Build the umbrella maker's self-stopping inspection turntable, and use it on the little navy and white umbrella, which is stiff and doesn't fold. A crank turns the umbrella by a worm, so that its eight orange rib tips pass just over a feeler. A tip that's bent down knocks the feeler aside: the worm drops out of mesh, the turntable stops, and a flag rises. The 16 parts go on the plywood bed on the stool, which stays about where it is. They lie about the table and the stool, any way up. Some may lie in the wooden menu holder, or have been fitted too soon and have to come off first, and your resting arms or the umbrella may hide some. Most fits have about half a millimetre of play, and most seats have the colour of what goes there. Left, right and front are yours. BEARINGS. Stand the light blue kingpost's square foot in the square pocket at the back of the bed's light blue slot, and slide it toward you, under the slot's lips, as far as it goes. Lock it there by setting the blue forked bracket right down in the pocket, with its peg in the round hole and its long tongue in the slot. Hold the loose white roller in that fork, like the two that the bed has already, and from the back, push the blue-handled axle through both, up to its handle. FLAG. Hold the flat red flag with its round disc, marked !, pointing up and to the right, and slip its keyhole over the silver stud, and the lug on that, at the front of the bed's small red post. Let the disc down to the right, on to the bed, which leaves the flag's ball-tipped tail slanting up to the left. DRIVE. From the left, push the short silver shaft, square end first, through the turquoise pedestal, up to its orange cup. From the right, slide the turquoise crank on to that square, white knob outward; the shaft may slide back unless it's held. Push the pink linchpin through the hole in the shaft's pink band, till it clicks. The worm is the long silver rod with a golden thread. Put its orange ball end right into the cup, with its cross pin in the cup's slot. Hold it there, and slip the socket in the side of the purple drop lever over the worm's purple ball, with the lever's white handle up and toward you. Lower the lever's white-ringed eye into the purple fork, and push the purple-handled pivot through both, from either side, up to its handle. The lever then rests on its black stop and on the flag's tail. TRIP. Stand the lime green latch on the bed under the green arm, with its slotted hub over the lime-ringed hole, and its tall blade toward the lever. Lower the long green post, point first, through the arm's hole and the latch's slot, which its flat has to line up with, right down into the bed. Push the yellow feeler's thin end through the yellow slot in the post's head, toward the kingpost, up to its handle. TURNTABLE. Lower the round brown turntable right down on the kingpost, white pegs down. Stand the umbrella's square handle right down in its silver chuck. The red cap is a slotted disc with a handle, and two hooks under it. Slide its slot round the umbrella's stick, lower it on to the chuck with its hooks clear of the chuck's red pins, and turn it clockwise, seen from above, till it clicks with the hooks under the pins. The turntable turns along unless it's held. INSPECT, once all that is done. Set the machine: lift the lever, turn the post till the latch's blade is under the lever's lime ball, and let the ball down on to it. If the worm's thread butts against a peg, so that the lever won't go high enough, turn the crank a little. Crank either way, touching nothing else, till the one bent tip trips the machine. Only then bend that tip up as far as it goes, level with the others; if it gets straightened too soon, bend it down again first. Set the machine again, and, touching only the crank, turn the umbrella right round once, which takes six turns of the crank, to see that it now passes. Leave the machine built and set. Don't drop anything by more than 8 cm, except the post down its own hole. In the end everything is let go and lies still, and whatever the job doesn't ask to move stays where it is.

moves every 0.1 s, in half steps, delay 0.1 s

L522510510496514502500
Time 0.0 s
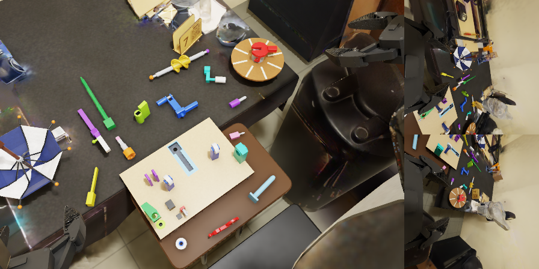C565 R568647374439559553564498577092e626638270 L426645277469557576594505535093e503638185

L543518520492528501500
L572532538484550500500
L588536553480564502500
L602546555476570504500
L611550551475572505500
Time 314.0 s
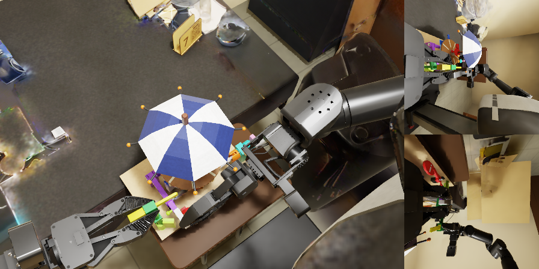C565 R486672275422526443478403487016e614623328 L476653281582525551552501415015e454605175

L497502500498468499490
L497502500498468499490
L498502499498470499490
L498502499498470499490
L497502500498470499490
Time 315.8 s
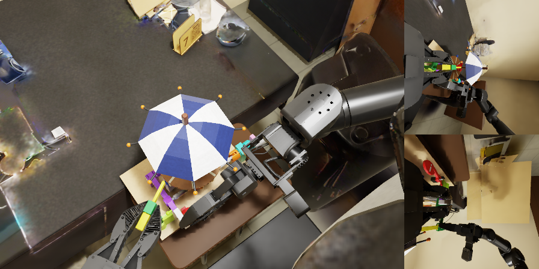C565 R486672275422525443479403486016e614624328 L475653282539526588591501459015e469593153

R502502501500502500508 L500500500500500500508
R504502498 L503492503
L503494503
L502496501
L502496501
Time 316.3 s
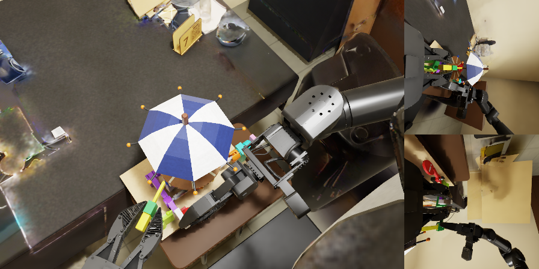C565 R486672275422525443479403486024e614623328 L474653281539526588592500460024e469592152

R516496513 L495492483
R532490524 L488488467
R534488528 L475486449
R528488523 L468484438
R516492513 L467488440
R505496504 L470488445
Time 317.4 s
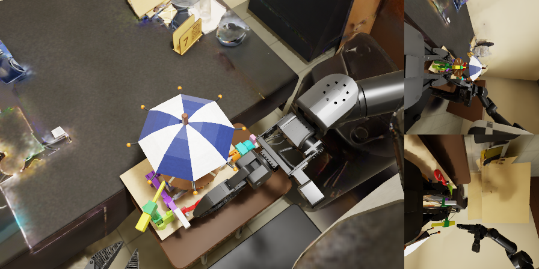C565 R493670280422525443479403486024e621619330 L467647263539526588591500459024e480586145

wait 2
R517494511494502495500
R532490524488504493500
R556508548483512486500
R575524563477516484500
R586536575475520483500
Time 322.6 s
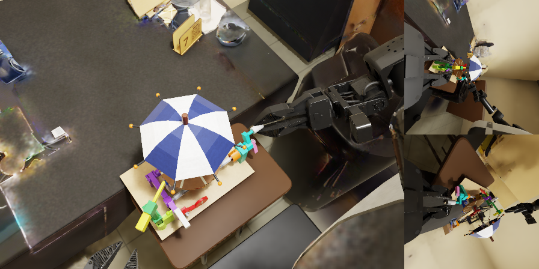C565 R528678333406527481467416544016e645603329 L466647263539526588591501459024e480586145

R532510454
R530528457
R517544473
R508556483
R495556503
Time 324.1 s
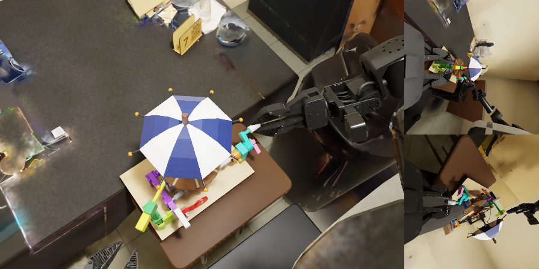C565 R527680334406527481467416544016e643606328 L466647263539526588591501459024e480586145

R532484454
R531508456
R530526457
R520544470
R511556480
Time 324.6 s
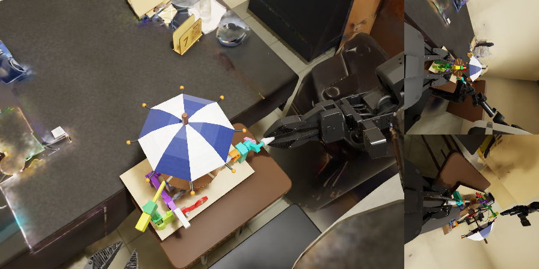C565 R534680326405527481468416543016e648602326 L466647263539526588591501459024e480586145

R496556502
R485552519
R474534533
R468520543e462536500
R466494545e473518504
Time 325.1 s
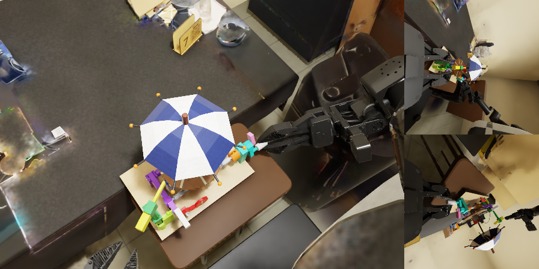C565 R531691329406526481468416544016e642610325 L466647263539526588591501459024e480586145

R468474543
R479454529
R486440517
R504442495
R515448479
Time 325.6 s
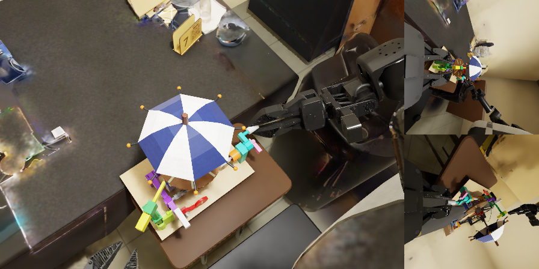C565 R526682336406527481467416544016e641609327 L466647263539526588591501459024e480586145

R527466463
R532480454
R532506454
R530524457
R520542470
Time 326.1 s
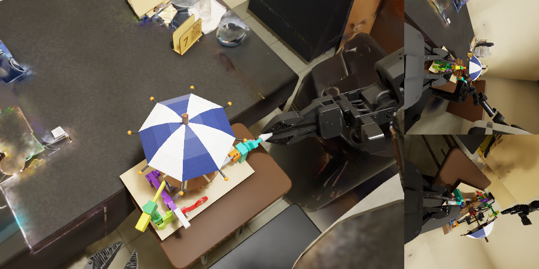C565 R532678327406527481467416543016e649602326 L466647263539526588591501459024e480586145

R512554479
R496556499
R486554517
R474536533e461546494
R468522543e462538500
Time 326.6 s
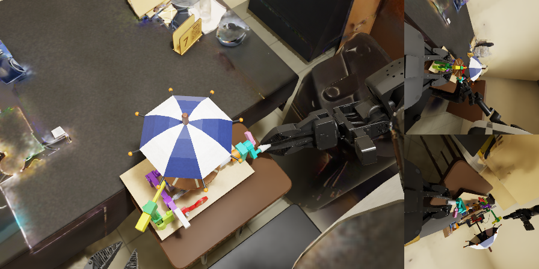C565 R532690327405526481468416544016e644609324 L466647263539526588591501459024e480586145

R466496545
R468476543
R479456529
R485442519
R503442497
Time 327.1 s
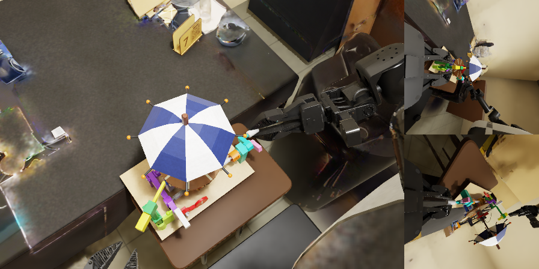C565 R526686335406527481467416544016e640611326 L466647263539526588591501459024e480586145

R514446480
R526464465
R532478457
R532504454
R530522457
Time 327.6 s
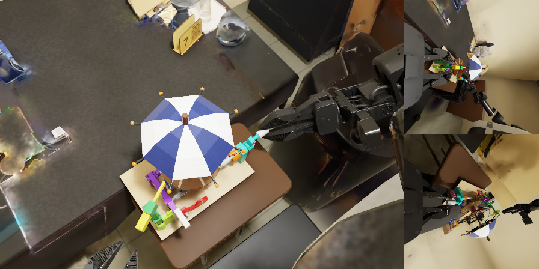C565 R531677329406527481467416543016e648603325 L466647263539526588591501459024e480586145

R521540468
R513554477
R498556499
R486554514
R475538531
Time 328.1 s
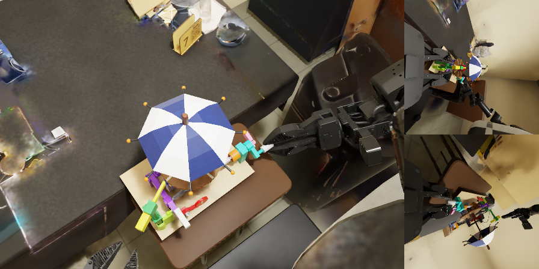C565 R534688325405526481468416544016e646608323 L466647263539526588591501459024e480586145

R469524542
R466498545e471522505
R468478543e482510506
R476458532
R485444521
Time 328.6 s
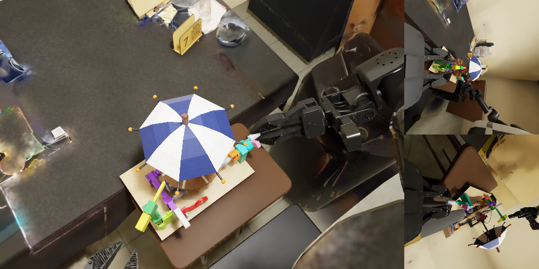C565 R527689334406527481467417544016e640613324 L466647263539526588591501459024e480586145

R501440498
R512444482
R510468485
R504488495
R499496502
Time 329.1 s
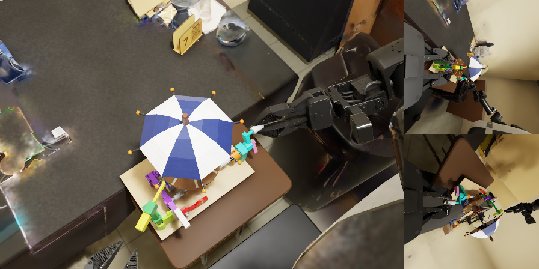C565 R527678333406527481467416544016e646606325 L466647263539526588591501459024e480586145

R497496503
R497496503
R497496503
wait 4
R512492482
R527486463
R535502454
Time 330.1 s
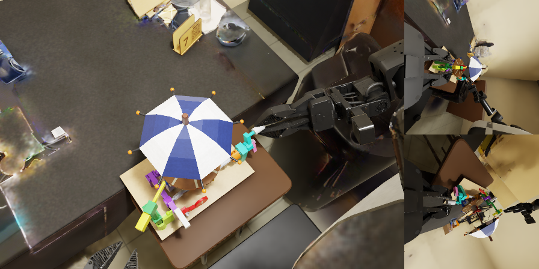C565 R529677331406527481467416544016e647605325 L466647263539526588591501459024e480586145

R532522454
R523542465
R520560472
R505566494
R491564511
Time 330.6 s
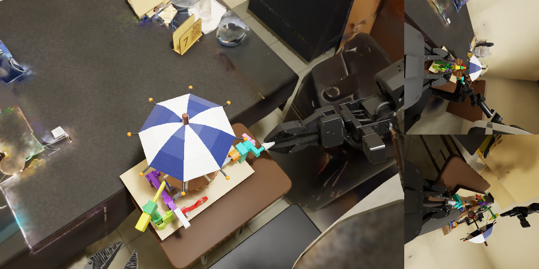C565 R534684324405526481468416544016e648606322 L466647263539526588591501459024e480586145

R478544531
R470528540
R469502542
R470484540
R480466525
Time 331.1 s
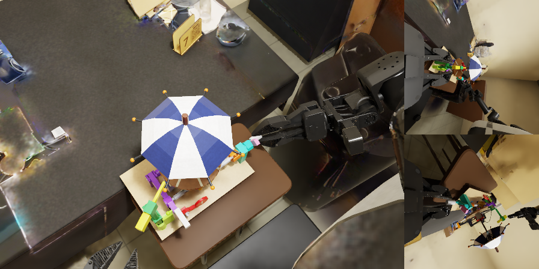C565 R527690333405526481468416544016e640614323 L466647263539526588591501459024e480586145

R487454516
R504450495
R515450481e542466493
R525464466e544466487
R532478457
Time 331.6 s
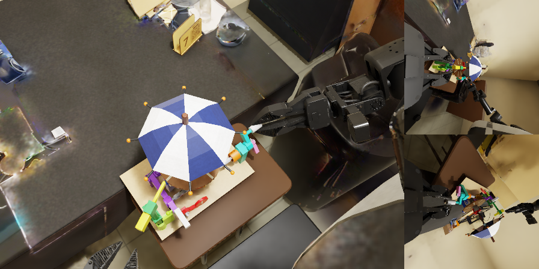C565 R527678334406527481467416543016e645608324 L466647263539526588591501459024e480586145

R533502452
R533518452
R525540463
R520556470
R505566491
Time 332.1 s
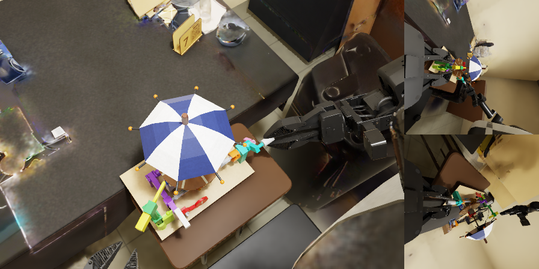C565 R533681325405526481469416543016e650605322 L466647263539526588591501459024e480586145

R494564508
R479546529
R471530539
R469506542
R469488542
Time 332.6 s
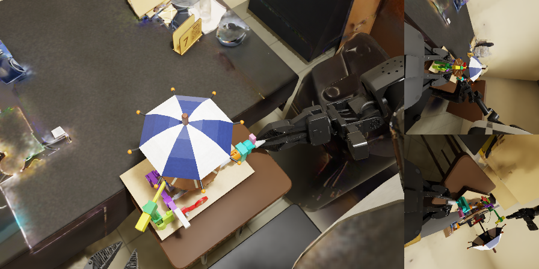C565 R529691331405526481468416544016e642614321 L466647263539526588591501459024e480586145

R479468526
R486454517
R503448497
R514450483
R525464466e544466487
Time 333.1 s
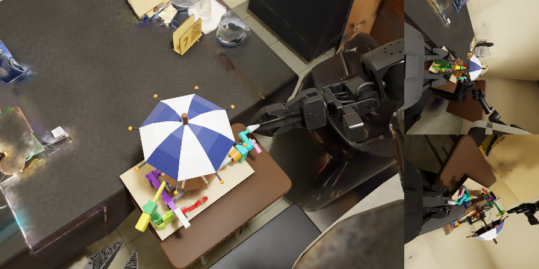C565 R526681335406527481467416544016e643610324 L466647263539526588591501459024e480586145

R531476458e541468484
R533500452
R533516452
R526538462
R520554470
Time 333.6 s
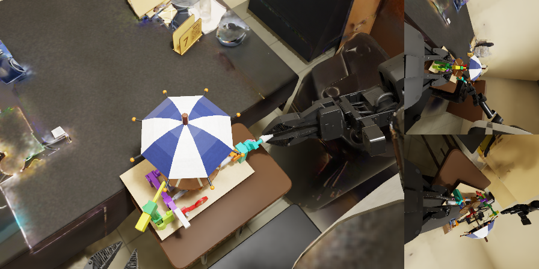C565 R533678327405526482468416543015e650605321 L466647263539526588591501459024e480586145

R507566488
R495566506
R488544518
R486524520
R492512509500500497514
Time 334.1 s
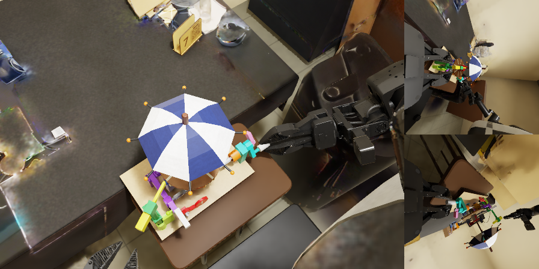C565 R532690327405526481468416544015e645613319 L466647263539526588591501459024e480586145

R499508502501500498511
R501506496500498500509
R504508495
R504508495
R505508494
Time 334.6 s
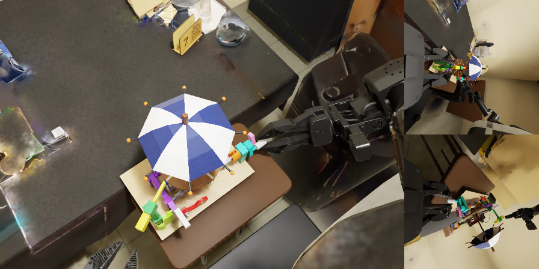C565 R531690329405526481469416544025e643614320 L466647263539526588591501459024e480586145

R504508495
R526498500
R546490507
R564486513
R570482515
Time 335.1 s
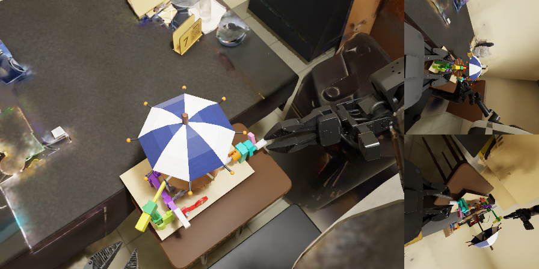C565 R537689329405526481468416544025e646611320 L466647263539526588591501459024e480586145

R560486512
R544490510
R522494505
R509498505
hold
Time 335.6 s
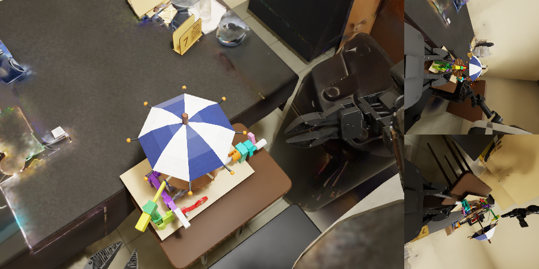C565 R548686331406527481468416544025e650605321 L466647263539526588591501459024e480586145

hold
hold
hold
hold
hold
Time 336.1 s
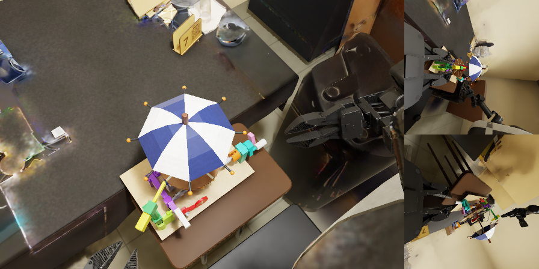C565 R548686331406526481468416544025e650605321 L466647263539526588591501459024e480586145

hold
hold
hold
hold
hold
